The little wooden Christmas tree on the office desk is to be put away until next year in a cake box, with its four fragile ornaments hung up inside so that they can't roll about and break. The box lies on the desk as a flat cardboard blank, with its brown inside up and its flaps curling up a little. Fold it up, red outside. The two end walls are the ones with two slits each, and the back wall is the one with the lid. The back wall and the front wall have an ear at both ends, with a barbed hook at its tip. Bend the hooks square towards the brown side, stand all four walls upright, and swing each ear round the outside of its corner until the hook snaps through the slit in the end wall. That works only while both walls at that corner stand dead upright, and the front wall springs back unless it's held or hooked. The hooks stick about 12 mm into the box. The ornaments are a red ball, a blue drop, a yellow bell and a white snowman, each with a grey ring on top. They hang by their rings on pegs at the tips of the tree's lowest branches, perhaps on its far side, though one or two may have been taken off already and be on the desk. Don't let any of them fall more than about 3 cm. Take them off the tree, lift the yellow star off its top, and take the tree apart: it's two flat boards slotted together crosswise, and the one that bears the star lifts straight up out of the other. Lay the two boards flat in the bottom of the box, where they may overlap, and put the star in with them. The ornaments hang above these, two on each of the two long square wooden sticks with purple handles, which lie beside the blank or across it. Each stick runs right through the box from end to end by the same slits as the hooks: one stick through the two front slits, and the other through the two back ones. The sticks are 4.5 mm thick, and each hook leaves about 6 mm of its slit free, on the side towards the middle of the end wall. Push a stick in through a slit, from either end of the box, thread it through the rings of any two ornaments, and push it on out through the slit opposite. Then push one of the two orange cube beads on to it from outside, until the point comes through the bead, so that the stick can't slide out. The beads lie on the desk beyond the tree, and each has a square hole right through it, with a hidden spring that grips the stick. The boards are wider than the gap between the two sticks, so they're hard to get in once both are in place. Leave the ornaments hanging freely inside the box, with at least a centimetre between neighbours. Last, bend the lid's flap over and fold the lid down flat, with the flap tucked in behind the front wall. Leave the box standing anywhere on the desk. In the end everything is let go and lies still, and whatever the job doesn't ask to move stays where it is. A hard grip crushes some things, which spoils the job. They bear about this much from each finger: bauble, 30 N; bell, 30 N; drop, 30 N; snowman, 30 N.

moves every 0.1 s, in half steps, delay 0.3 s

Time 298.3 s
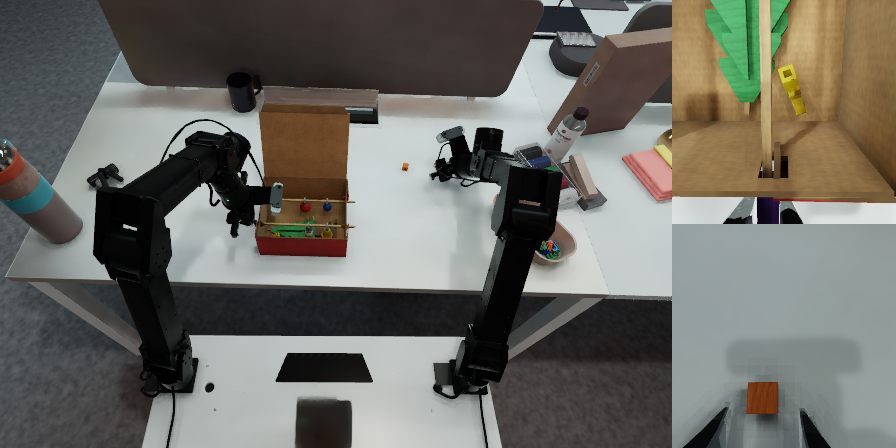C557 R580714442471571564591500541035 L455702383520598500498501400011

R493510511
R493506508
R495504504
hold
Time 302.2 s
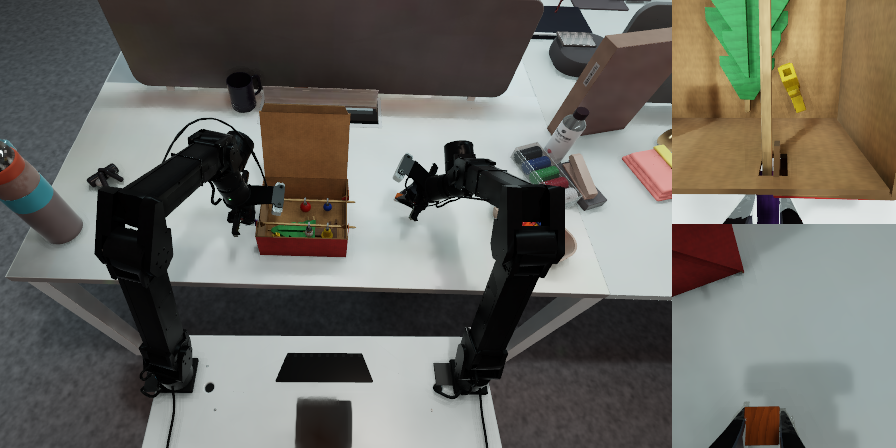C557 R542704402436572527538499593016 L456701383517598500498501400011

R453494440498470504490
R471494460498480504490
R477496465497484502490
R478494466497486502490
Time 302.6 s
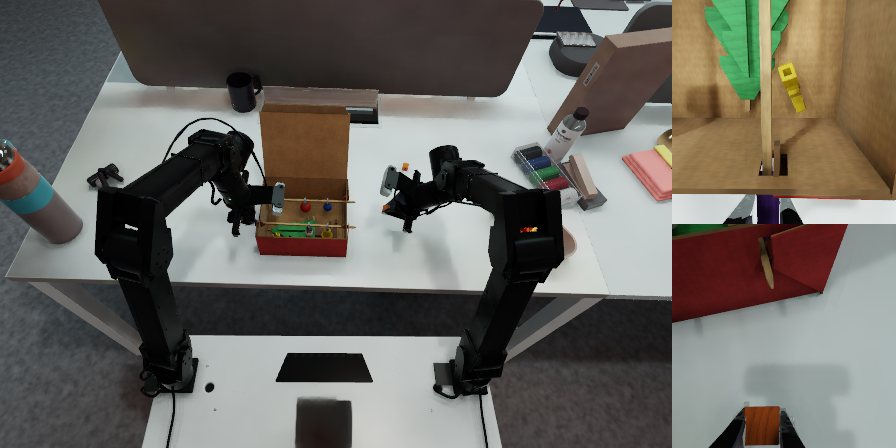C557 R533703392432572515520499598016 L456701383517598500498501400011

R474496464497484502490
R479496471498486504490
R482496474498488504490
R486496476497490502490
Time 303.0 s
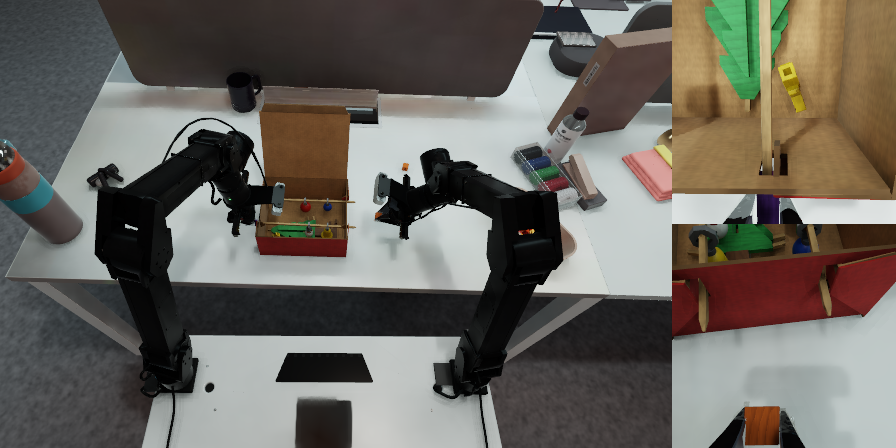C557 R529703388431572509512499599016 L456701383517599500498501400011

R487494477497492502490
R488496479497492502490
R487496480497492502490
R488496482497492502490
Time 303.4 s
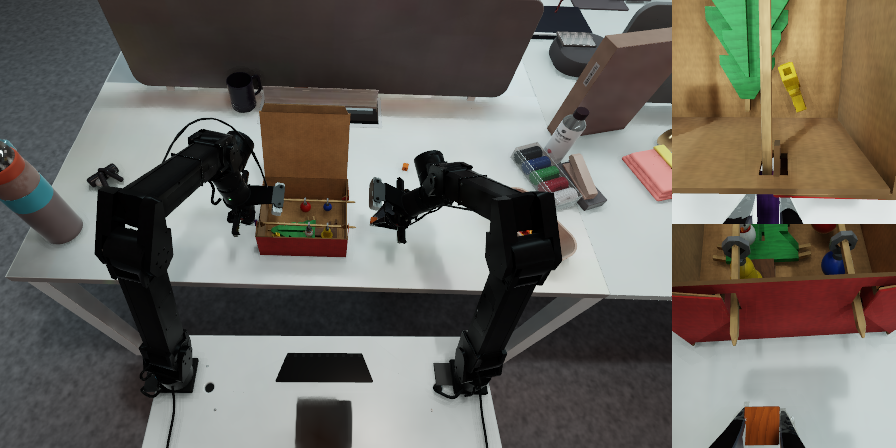C557 R527703385431572505507499600016 L456702383517599500498501400011

R493496485497494502490
R497496490
R497496492
R497496492
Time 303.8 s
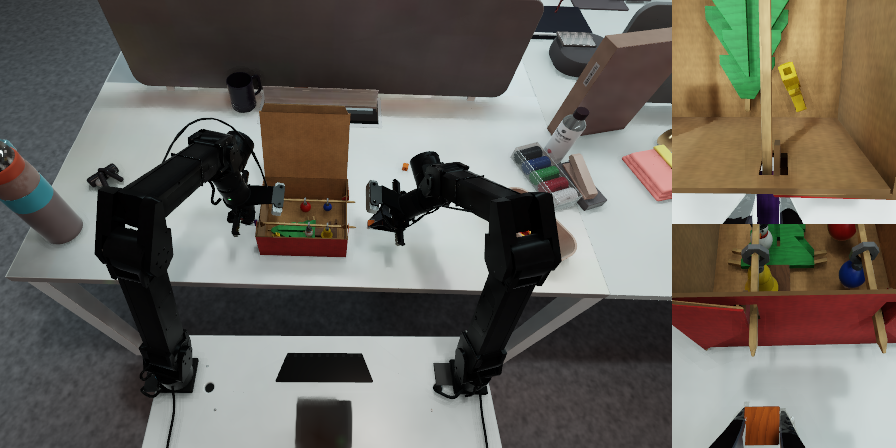C557 R525703383431572502503499600016 L456702383517599500498501400011

R497496492
R498496494
R498496497
R499498498
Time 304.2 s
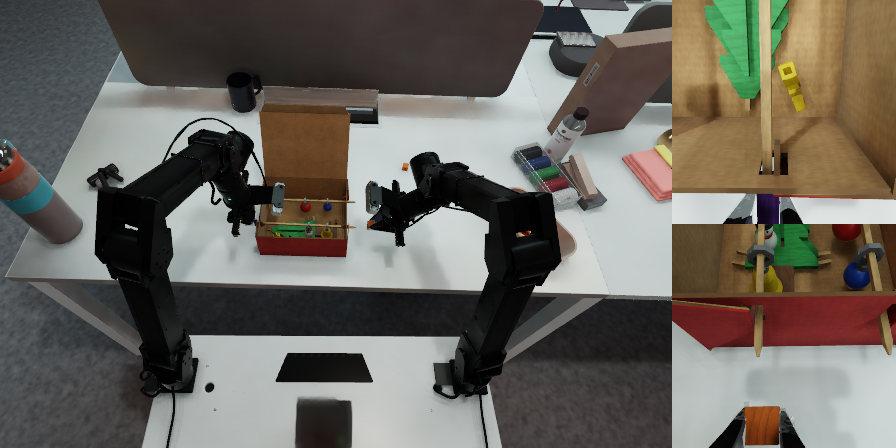C557 R525703382431572502502500600016 L455702383517599500498501400011

hold
hold
hold
R494502499
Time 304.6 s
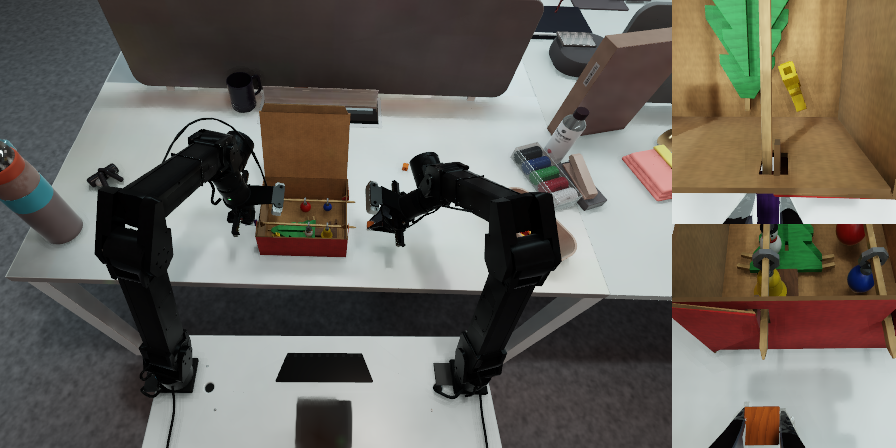C557 R525702382430571501502500600016 L455702383517599500498501400011

R487502500
R483502501
R486504501
R487506503
R490508503
R494508502
R500510503
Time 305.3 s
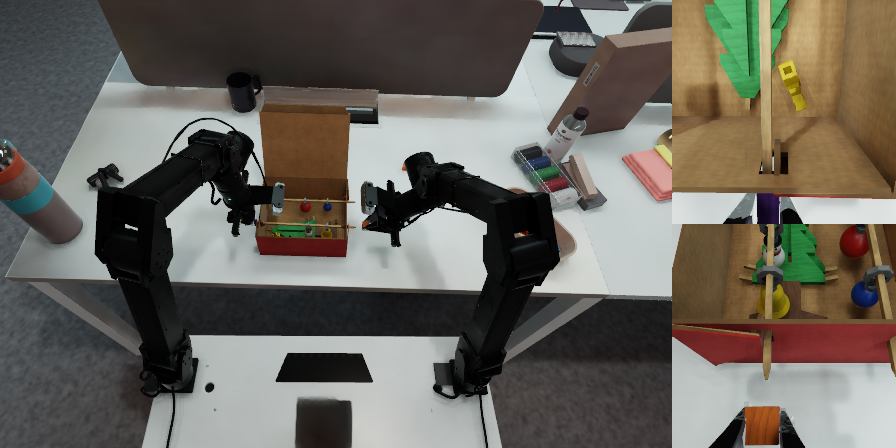C557 R522702382429571501501500600016 L455702383517599500498501400011

R502510503
R504510502
R504508502
R503508500
